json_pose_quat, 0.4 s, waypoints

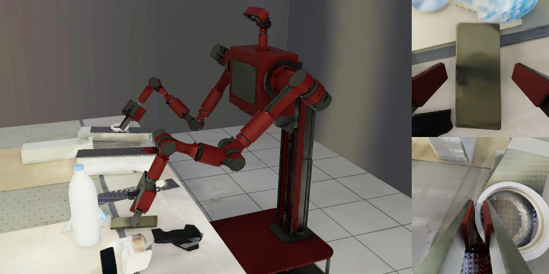R 585 -479 79, 65 5 -76, 8 -100 0, 11. L 747 382 36, 43 -12 -89, -26 -97 0, 92. Base. Head 0 45. Camera 1074 1845 875, -36 -87 -34, -92 38 0
{"right": {"position": [0.585, -0.479, 0.079], "rotation": [0.014, -0.938, -0.039, -0.345], "gripper": 0.011}, "left": {"position": [0.747, 0.382, 0.036], "rotation": [0.030, 0.965, -0.127, 0.229], "gripper": 0.092}, "base": [0.000, 0.000, 0.000], "head": [0.000, 0.784]}

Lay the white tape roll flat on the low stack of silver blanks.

{"right": {"position": [0.586, -0.478, 0.076], "gripper": 0.000}, "left": {"position": [0.748, 0.384, 0.032]}}
